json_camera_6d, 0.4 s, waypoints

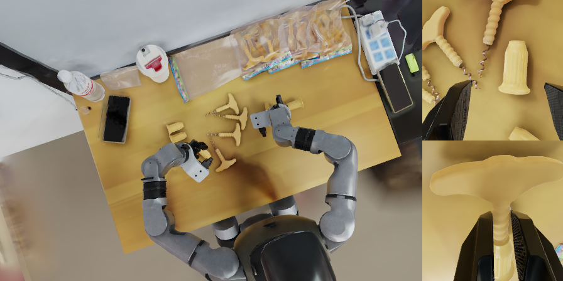R 228 -102 956, 21 -25 94, -33 -93 -18, 12. L -35 42 900, 42 -1 91, -66 68 32, 54. Camera 978, 1 -4 -100
{"right": {"position": [0.228, -0.102, 0.956], "rotation": [-0.921, 0.272, 0.280, -0.328, -0.928, -0.177], "gripper": 0.012}, "left": {"position": [-0.035, 0.042, 0.900], "rotation": [0.616, 0.736, -0.281, -0.664, 0.677, 0.318], "gripper": 0.054}}

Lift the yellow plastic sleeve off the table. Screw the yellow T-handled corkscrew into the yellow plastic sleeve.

{"right": {"position": [0.230, -0.103, 0.964], "rotation": [-0.918, 0.283, 0.278, -0.339, -0.924, -0.180], "gripper": 0.000}, "left": {"position": [-0.034, 0.040, 0.901], "rotation": [0.626, 0.721, -0.297, -0.660, 0.693, 0.291], "gripper": 0.054}}
